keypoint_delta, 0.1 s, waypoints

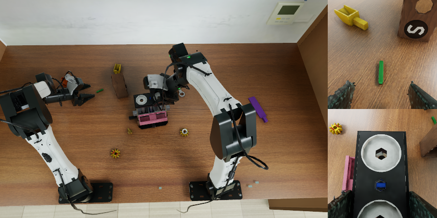R -25 689 374, -65 76 -10, -19 -3 98, 57. L -339 841 489, 78 45 44, 49 0 -87, 58. Camera 878, 1 90 43, 100 -2 0

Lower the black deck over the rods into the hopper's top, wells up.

R499510503494497534509502455 L499499500503500496499501504
